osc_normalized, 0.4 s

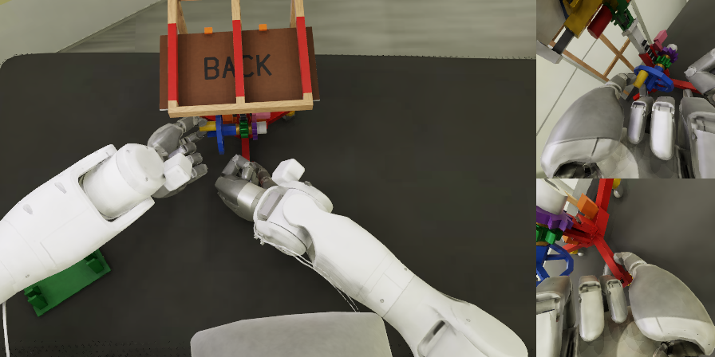R 524 85 40, 86 1 -51, 1 -100 1, 12, tips -45 -81 193, -43 -99 194, -28 -73 100, -8 -77 94, 10 -85 84. L 556 157 154, 70 -70 -13, -18 1 -98, 13, tips -45 82 191, -45 104 190, -28 77 99, -7 79 94, 11 85 83. Camera 170 35 1015, 32 1 -95, 2 -100 0

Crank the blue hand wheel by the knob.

[0.000, 0.000, 0.000, 0.000, 0.000, 0.000, 1.00, 0.000, 0.000, 0.000, 0.000, 0.000, 0.000, 0.000, 0.000, 0.000, 0.000, 0.000, 0.000, 0.000, 0.000, 0.000, -0.031, -0.005, -0.001, 0.031, -0.004, -0.002, 1.00, 0.000, 0.000, 0.000, 0.000, 0.000, 0.000, 0.000, 0.000, 0.000, 0.000, 0.000, 0.000, 0.000, 0.000, 0.000]
